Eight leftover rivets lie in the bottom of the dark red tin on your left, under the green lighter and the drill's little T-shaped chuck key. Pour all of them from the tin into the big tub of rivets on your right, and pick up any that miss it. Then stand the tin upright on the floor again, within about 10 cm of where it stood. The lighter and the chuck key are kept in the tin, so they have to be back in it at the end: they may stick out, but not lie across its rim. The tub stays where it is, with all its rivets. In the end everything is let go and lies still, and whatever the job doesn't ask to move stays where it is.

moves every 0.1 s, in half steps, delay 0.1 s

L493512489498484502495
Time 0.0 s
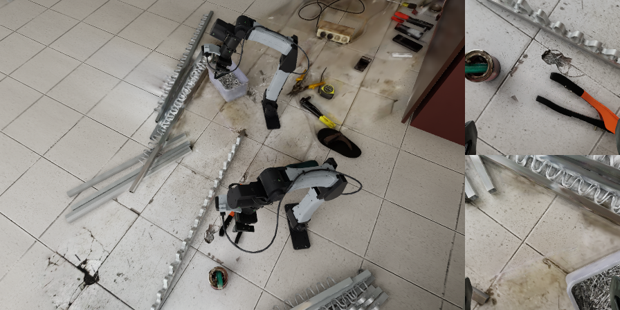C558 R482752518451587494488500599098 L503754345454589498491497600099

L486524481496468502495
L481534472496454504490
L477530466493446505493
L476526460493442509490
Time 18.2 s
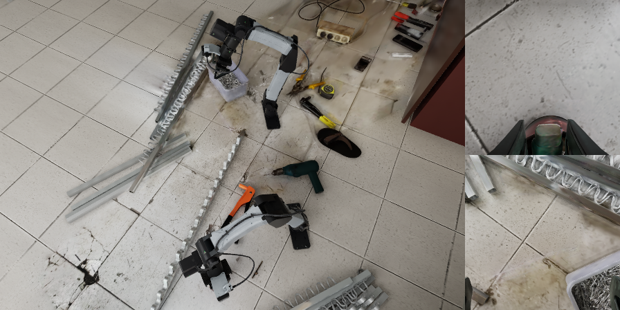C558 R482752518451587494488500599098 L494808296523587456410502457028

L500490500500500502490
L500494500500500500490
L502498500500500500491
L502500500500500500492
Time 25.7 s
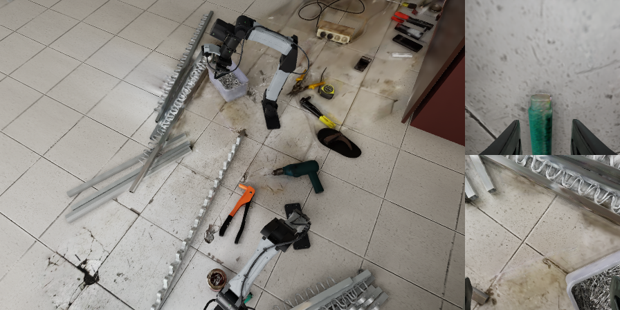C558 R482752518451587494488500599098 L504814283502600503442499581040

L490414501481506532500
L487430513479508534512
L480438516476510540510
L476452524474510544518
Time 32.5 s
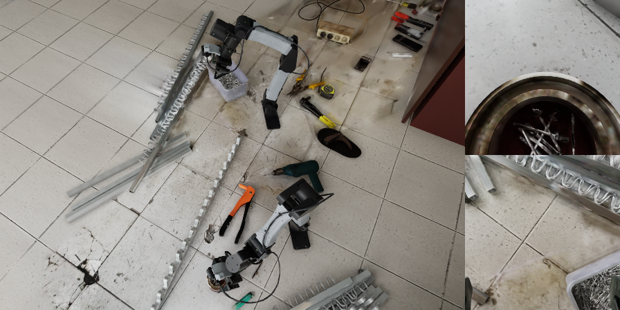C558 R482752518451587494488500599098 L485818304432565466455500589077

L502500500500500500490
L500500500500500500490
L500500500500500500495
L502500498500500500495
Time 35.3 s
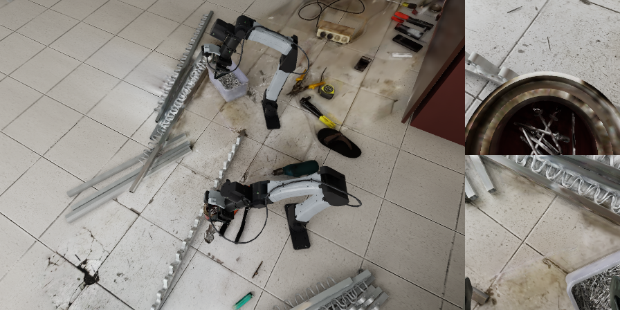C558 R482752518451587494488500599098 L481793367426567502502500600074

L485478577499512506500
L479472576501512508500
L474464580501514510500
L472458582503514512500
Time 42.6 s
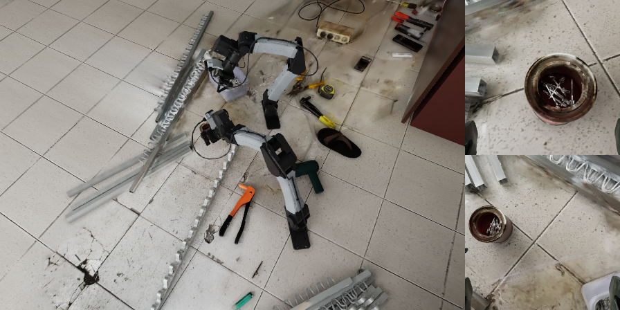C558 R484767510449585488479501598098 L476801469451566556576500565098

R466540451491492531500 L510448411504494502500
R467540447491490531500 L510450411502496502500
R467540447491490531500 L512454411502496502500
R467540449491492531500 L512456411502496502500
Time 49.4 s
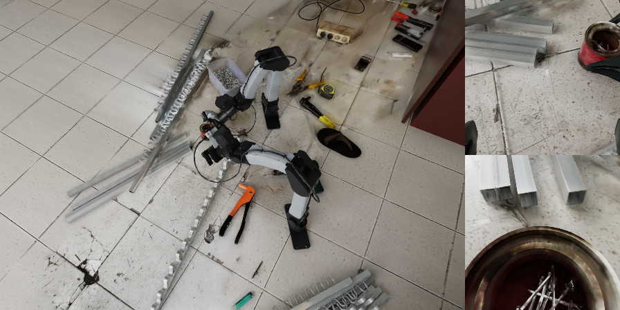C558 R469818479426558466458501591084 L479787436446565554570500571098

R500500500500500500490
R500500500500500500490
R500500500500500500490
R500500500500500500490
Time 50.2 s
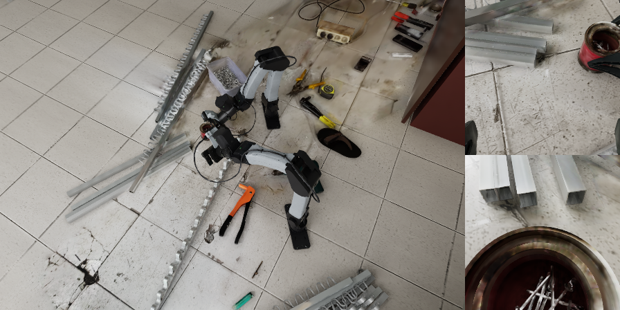C558 R469818480426559466458500591072 L479787436446565554570500571098

R503420512494502501500
R501406514494502501500
R506418523494504497500
R513432529495502491500
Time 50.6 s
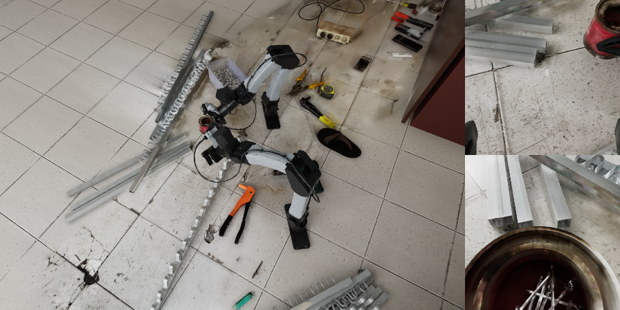C558 R468805481423554466460501592072 L479787436446565554570500571098

R519442538491504491500
R518444544485504491500
R520446548479506492500
R517446550474506494500
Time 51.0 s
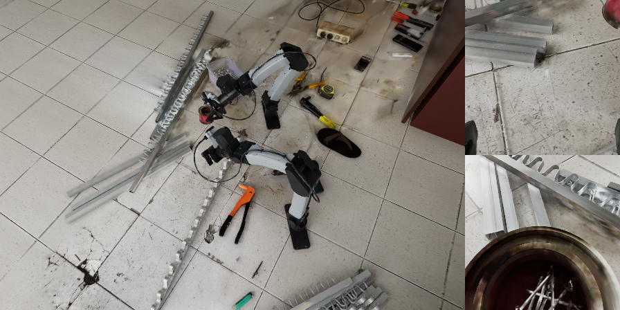C558 R469794489422554468465506594072 L479787436446565554570500571098

R517450552472506495500
R517450552470504497500
R517450552470504497500
R517448550470502499500
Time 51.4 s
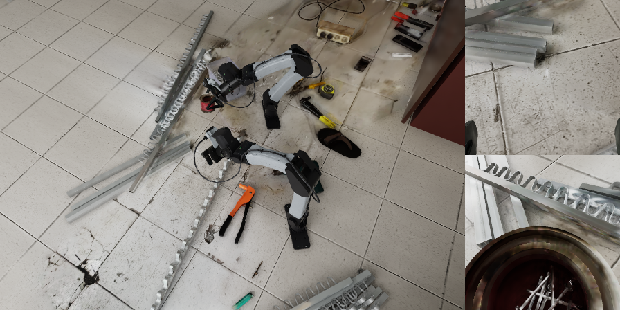C558 R470787501420552469474517595072 L479787436446565554570500571098

R517448550470502501500
R519450550470500501500
R521454550470500503500
R523456550470498503500
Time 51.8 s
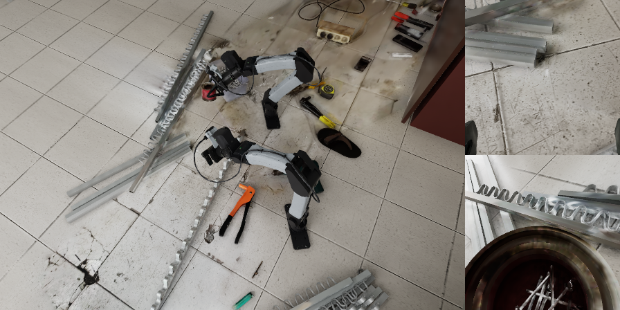C558 R472781514418548470483530594072 L479787436446565554570500571098

R524460548467500505500
R524464548463500505500
R524470548461502504500
R525472551457504504500
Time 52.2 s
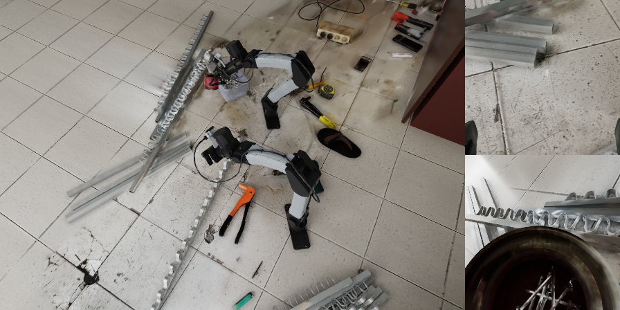C558 R475776527414543471491543590072 L479787436446565554570500571098

R525474553457504504500
R525474553457504506500
R525478553457504506500
R527480551457504506500
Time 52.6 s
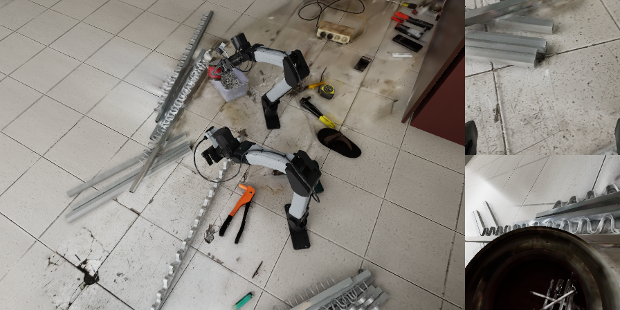C558 R478774540411537473500559581072 L479787436446565554570500571098

R526482547459504506500
R523482538463502507500
R519482528467500507500
R513484509475496508500
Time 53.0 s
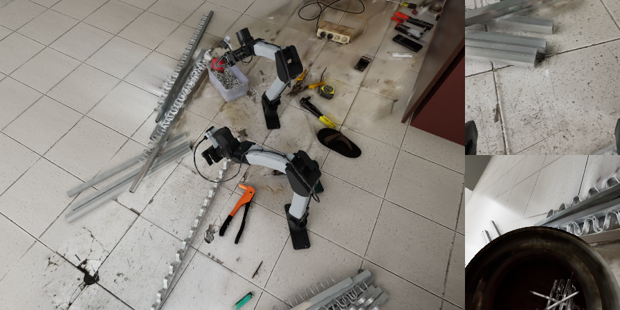C558 R482774552409533475507571570072 L479787436446565554570500571098

R512484505479496508500
R510484503481496508500
R509484509481498508500
R509486507483496506500
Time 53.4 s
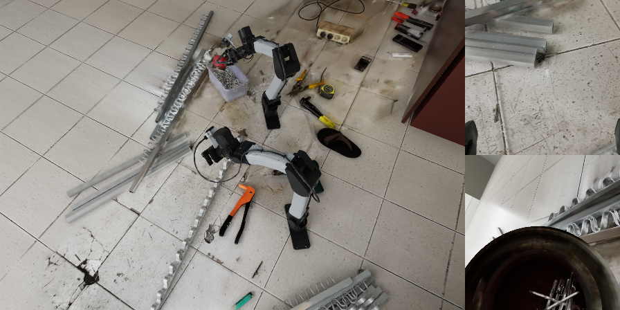C558 R484773555408530475508576564072 L479787436446565554570500571098

R508486505483496506500
R508486503483496506500
R508486503485496509500
R508486501485496509500
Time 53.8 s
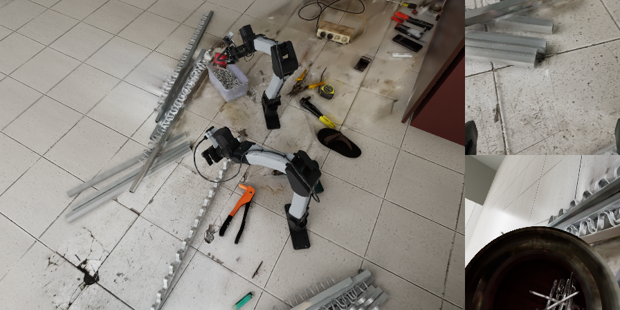C558 R485773559407529476509580560072 L479787436446565554570500571098

R504486498489496509500
R503486492491494507500
R501486490493494507500
R501486490493494507500
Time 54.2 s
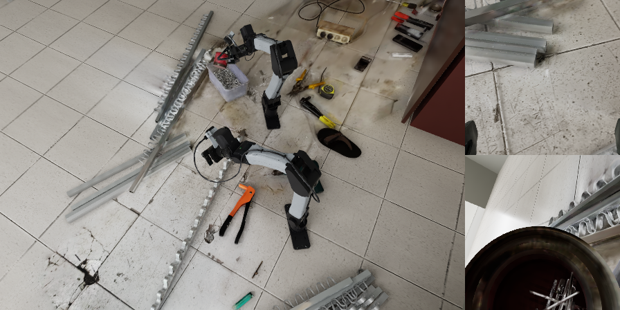C558 R485773560407528476510581558072 L479787436446565554570500571098

R501488490493494507500
R501488490493494507500
R501490490493494507500
R503492492495496506500
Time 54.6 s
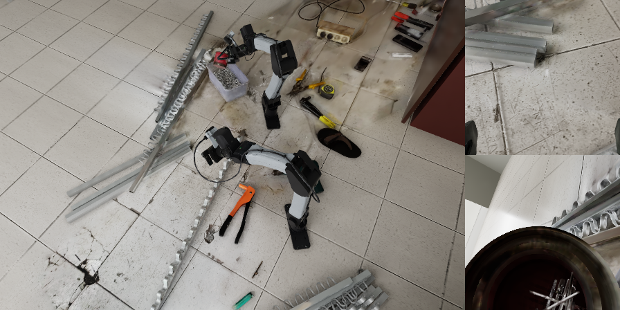C558 R485772559407526474508582556072 L479787436446565554570500571098

R502496496
hold
hold
hold
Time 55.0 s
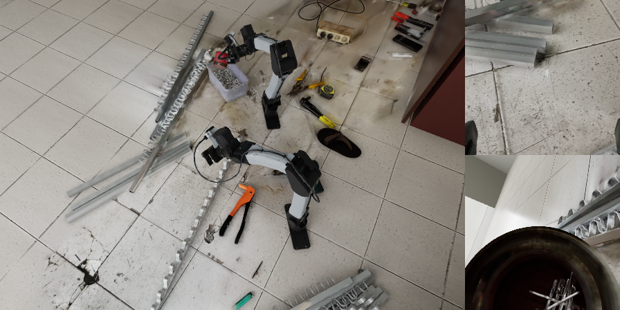C558 R485771558407524472505583555072 L479787436446565554570500571098

hold
R504500504490502495500
R509500507481506492500
R513502509473508491500
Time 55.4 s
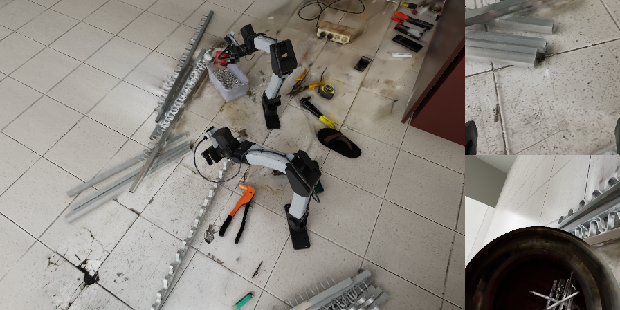C558 R486771559407524473506584554072 L479787436446565554570500571098

R512504501438516480500
R506504497402524471500
R503502494375530464500
R502500496363534461500
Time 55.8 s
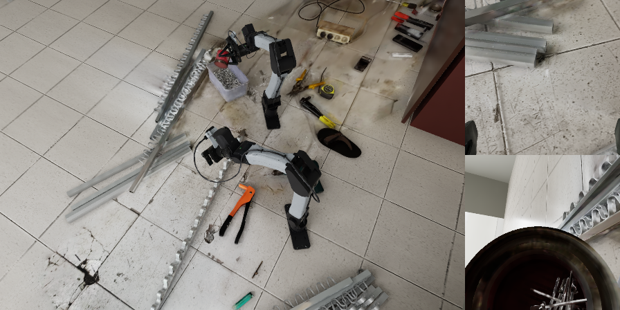C558 R487771560407525473517594528072 L479787436446565554570500571098

R500500498357536458500
R500500498353536458500
R500500498359536459500
R500500498367534461500
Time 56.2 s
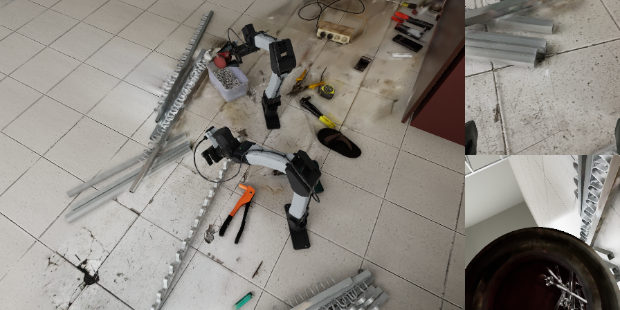C558 R487771560407525473534586463072 L479787436446565554570500571098

R500500498377530464500
R500502498387528467500
R500502500396526470500
R500502500404524471500
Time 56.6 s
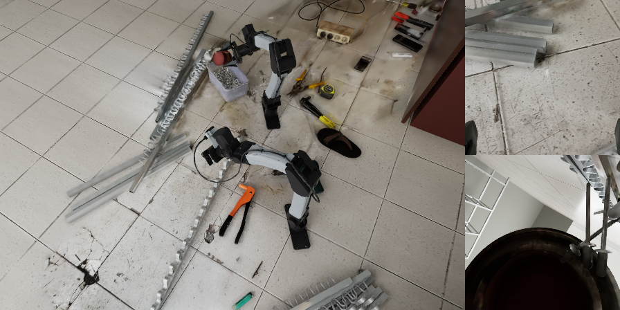C558 R487771560407525472537546419072 L479787436446565554570500571098

R500502500432518479500
R500502500457512486500
R500502500477506492500
R500502500486504495500
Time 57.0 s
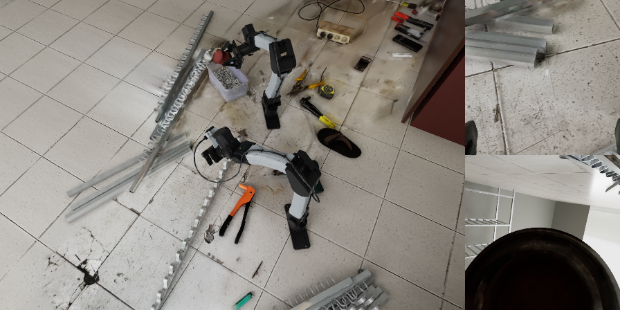C558 R487771560407525472533516407072 L479787436446565554570500571098

R500502500490502497500
R500502500492502497500
hold
hold
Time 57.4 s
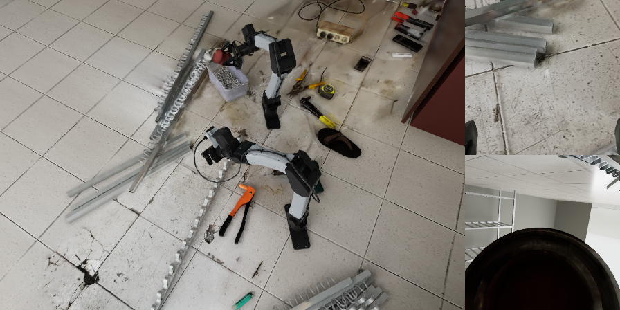C558 R487771560407525472532511406072 L479787436446565554570500571098

hold
hold
R500502500543490512500
R500502500586478524500
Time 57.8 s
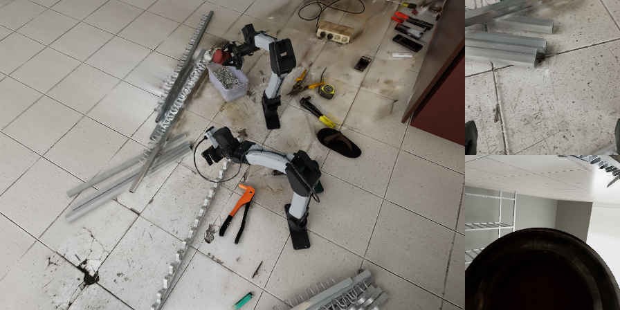C558 R487771560407525472532512406072 L479787436446565554570500571098

R500502500623470536500
R500502500643464542500
R500502500652462545500
R500502498658460545500
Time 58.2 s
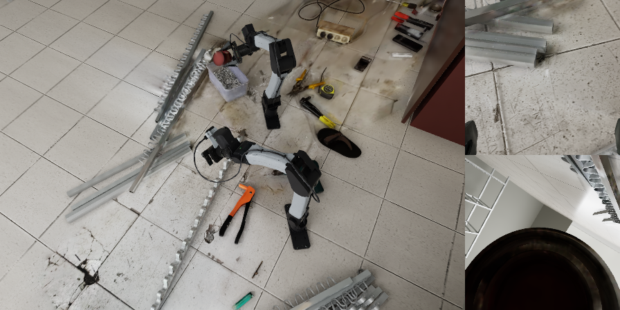C558 R487771560407525472537560429072 L479787436446565554570500571098

R500502500660460545500
R500502500662460547500
R500502500662460547500
R500502500662458547500
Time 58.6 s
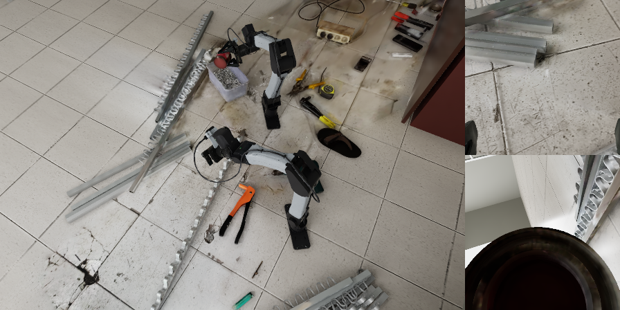C558 R487771560407524472527596495072 L479787436446565554570500571098

R492502473631464536500
R483504446598468523500
R477504424573472513500
R474506415562476506500
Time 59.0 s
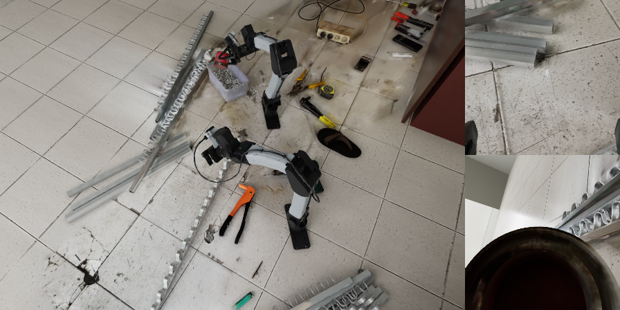C558 R486771555408524470506586551072 L479787436446565554570500571098

R473510423554482503500
R473516429550486501500
R472518433548488501500
R472518437546490500500
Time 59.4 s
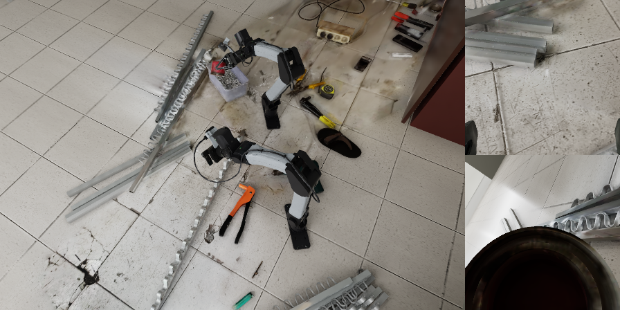C558 R482770540412529462494571570072 L479787436446565554570500571098

R474520439546490500500
R474522439546492502500
R473526441546492502500
R475530443546494502500
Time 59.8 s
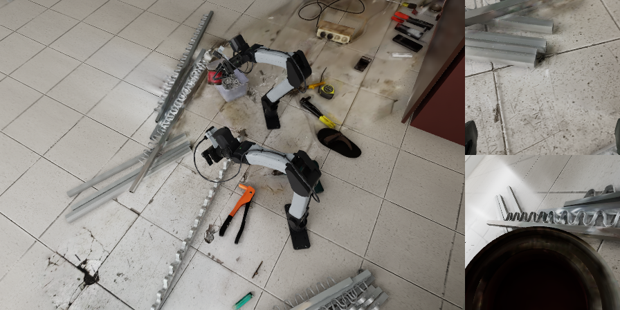C558 R478772526417536458484557580072 L479787436446565554570500571098

R475530447544496504500
R475532449542498506500
R474534451539500508500
R472532453537502510500
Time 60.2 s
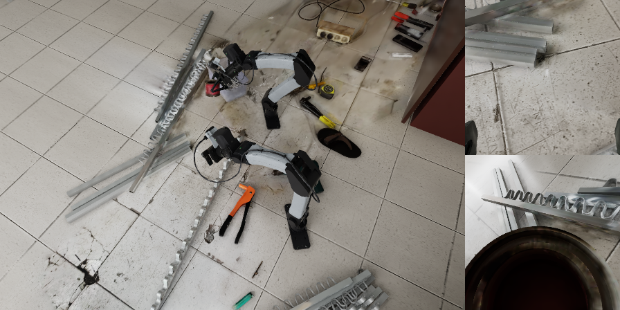C558 R476777512422544455475544586072 L479787436446565554570500571098

R472532455537502510500
R472532457537504512500
R472532457535504513500
R472538457533504513500
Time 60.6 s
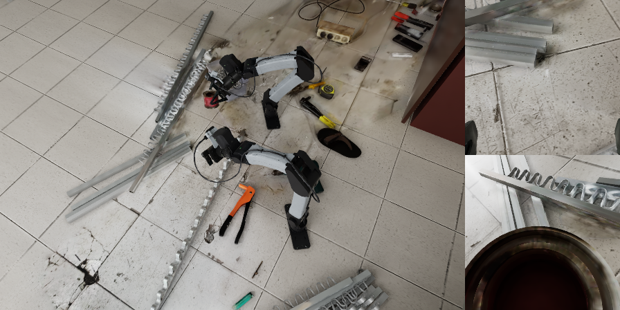C558 R475783499426551455467531589072 L479787436446565554570500571098

R470540459533504513500
R468536461533504515500
R467538463533504517500
R467542467533502517500
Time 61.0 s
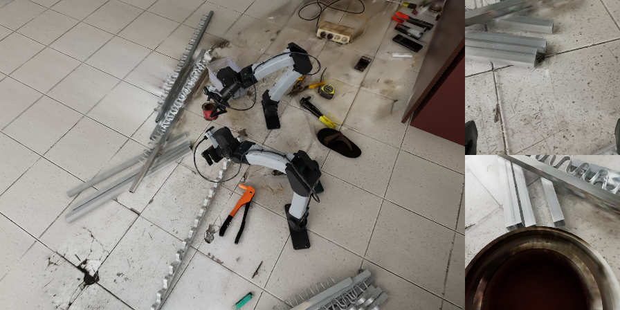C558 R474792488430557457461520590072 L479787436446565554570500571098

R468550475526504519500
R470554481522506520500
R473556489516506520500
R472546493514506521500
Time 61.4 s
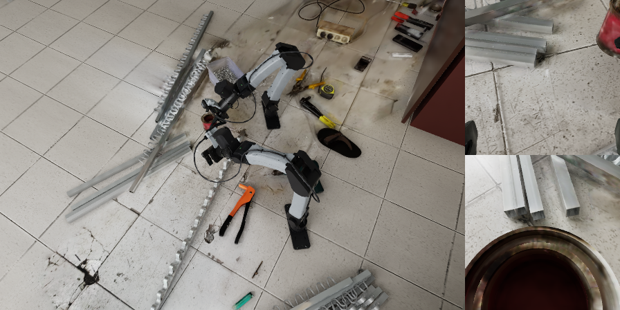C558 R473804481433563461458511590072 L479787436446565554570500571098

R470524499510506523500
R470514499508506525500
R472508499508504525500
R478510500508504523500
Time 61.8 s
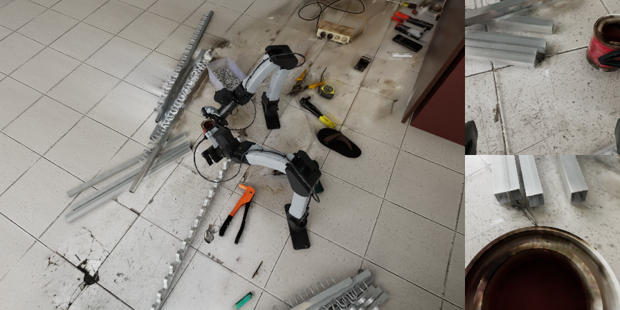C558 R472813480432564463458508590072 L479787436446565554570500571098

R482508502508504521500
R482502502506504519500
R484494504506504519500
R485496507506504519500
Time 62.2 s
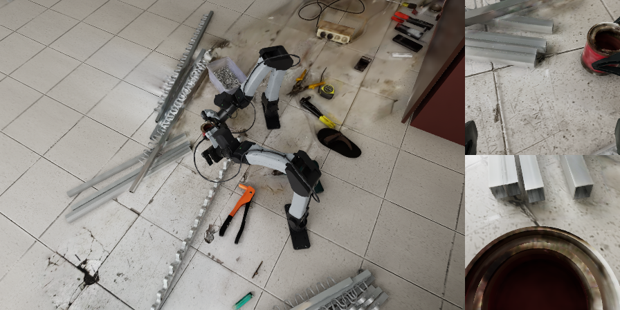C558 R471817479431563463457506590072 L479787436446565554570500571098

R487500507506504517500
R489506507507504515500
R491506507507504515500
R493504509507506513500
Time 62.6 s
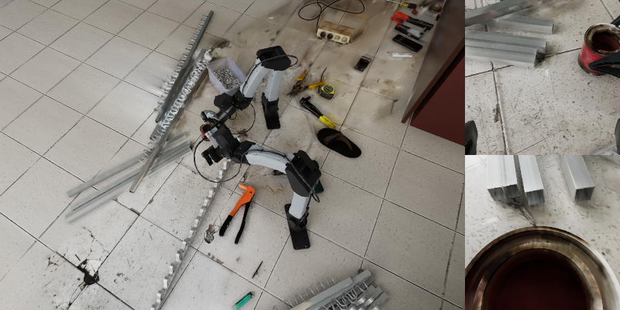C558 R469818478430560462457505590072 L479787436446565554570500571098

R497502510507506511500
R497502512507506509500
R499502512507506507500
R499502512507506507500
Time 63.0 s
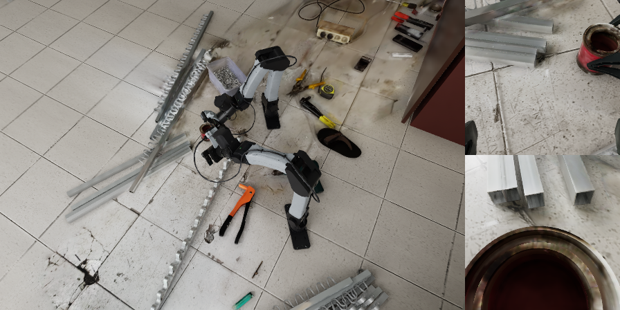C558 R469818478429559462457505590072 L479787436446565554570500571098

R499502512507506507500
R499502510507504507500
R497502510506504505500
R497502508
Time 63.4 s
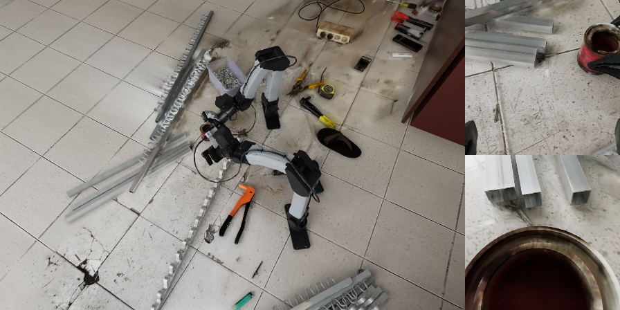C558 R469818479427558464458502591072 L479787436446565554570500571098

R498500504
R500500502
hold
hold
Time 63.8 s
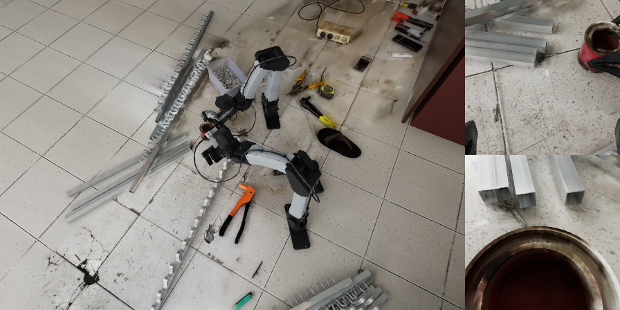C558 R469818480426558466459500591072 L479787436446565554570500571098

hold
R502500498500498500526
R502500498500498500526
R502500498498498500516
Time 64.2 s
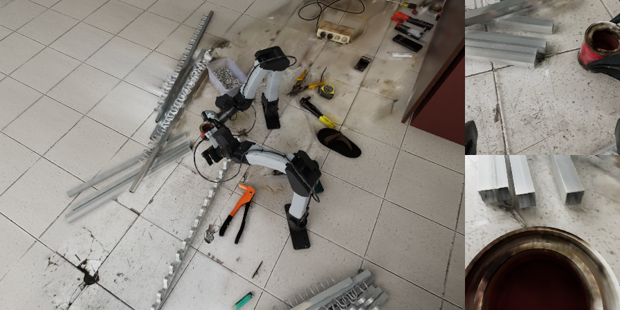C558 R469818480426558467459500591097 L479787436446565554570500571098

hold
hold
hold
R502470500498502500500
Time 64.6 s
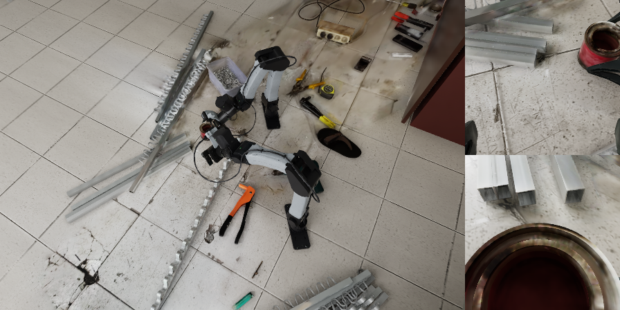C558 R469818480426558467459500591097 L479787436446565553570500571098

R506442503498504500500
R509416507498506498500
R509406509498508498500
R514418517501510492500
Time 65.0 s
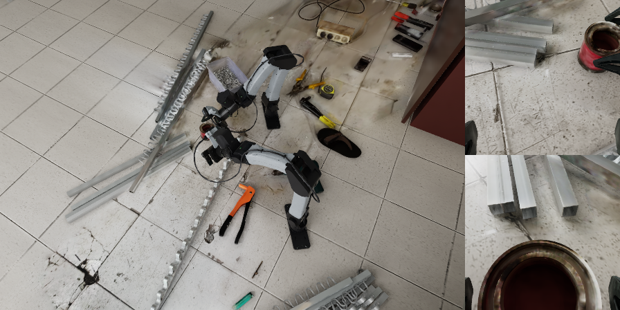C558 R470809480424555466459500591097 L479787436446565553570500571098

R525436529503510486500
R534448543502518480500
R535448556502526478500
R536452568500532478500
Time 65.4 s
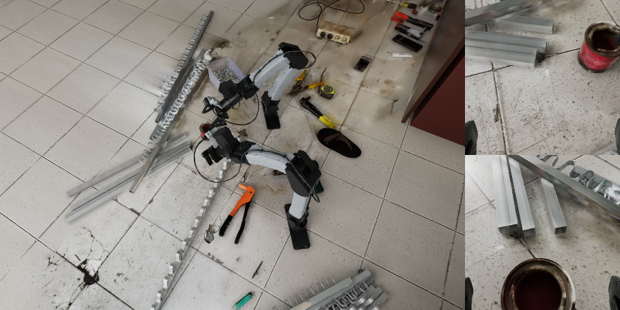C558 R472795482423555468462500593097 L479787436446565553570500571098

R537458576500534478500
R542466582500536478500
R544470583500534478500
R544466583500534480500 L497508528500502500500
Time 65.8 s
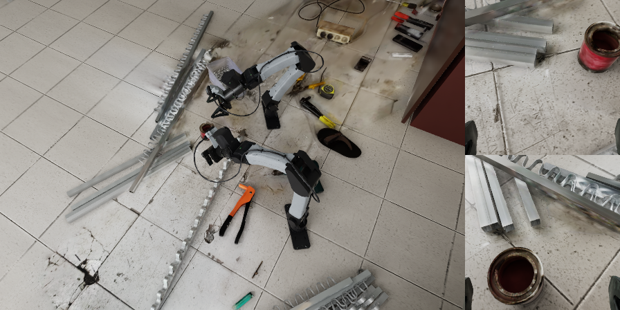C558 R476787493423560479476503597097 L479787436446565553570500571098

R544464583498534482500 L495516556
R545462581498532482500 L492524580500506500500
R547462579498532482500 L491524596502506500500
R547462575498530482500 L489518595502506502500
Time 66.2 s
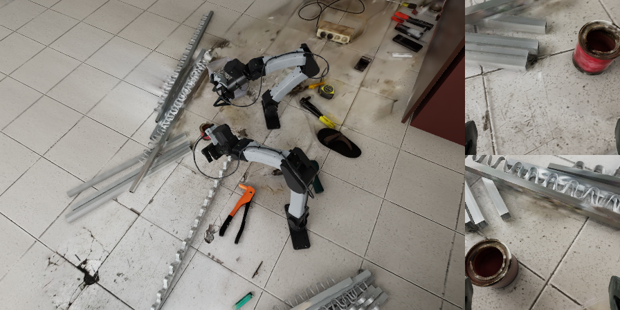C558 R481781505424564492493504600097 L479791443449567554572500569098

R550462571498528484500 L485514593
R550462569496528484500 L483514593504502502500
R552460567496526484500 L485518591504502502500
R550458565495524485500 L488520589504502500500
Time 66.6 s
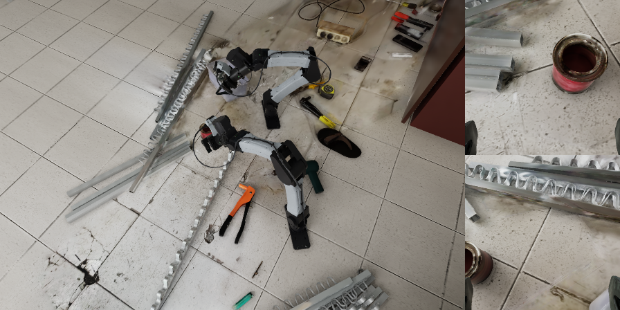C558 R486775518427568505511504599097 L478794458451567556575501566098

R550460561495522485500 L490522589504502500500
R549462559496520484500 L489522591504504500500
R549462555496520484500 L491524592
R547464555496518484500 L494518564
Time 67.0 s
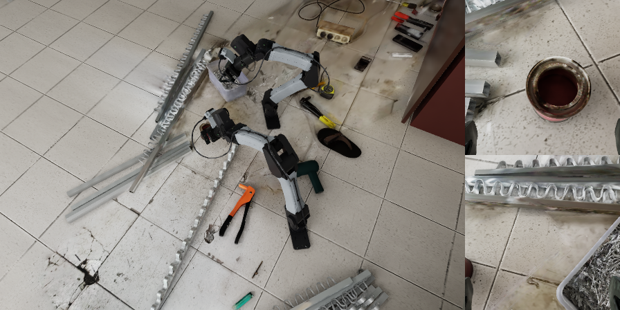C558 R491767531431571516527504596097 L476798472452566558577500564098

R547466555496518484500 L499514534
R547466553493518485500 L499508510
R545464550493518485500 L499504508
R545462550493518485500 L497504506
